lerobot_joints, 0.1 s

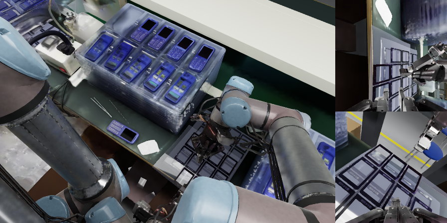R joints 106 -57 93 -88 -80 -22, 405 41 25, -62 0 -79, -45 82 35, 0. L joints -19 -110 159 -115 -41 -28, 274 22 76, 80 0 -60, 60 -2 80, 20. Camera 149 2 834, 38 27 -88, 56 -83 0
{"right_j1.pos": 106.0, "right_j2.pos": -56.7, "right_j3.pos": 92.5, "right_j4.pos": -88.3, "right_j5.pos": -80.2, "right_j6.pos": -21.7, "right_grip.pos": 0, "left_j1.pos": -18.6, "left_j2.pos": -110.3, "left_j3.pos": 158.6, "left_j4.pos": -114.8, "left_j5.pos": -40.7, "left_j6.pos": -28.2, "left_grip.pos": 23}

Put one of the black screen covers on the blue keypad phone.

{"right_j1.pos": 106.0, "right_j2.pos": -56.7, "right_j3.pos": 92.5, "right_j4.pos": -88.3, "right_j5.pos": -80.2, "right_j6.pos": -21.6, "right_grip.pos": 0, "left_j1.pos": -25.9, "left_j2.pos": -90.1, "left_j3.pos": 161.1, "left_j4.pos": -122.5, "left_j5.pos": -37.1, "left_j6.pos": -44.0, "left_grip.pos": 23}
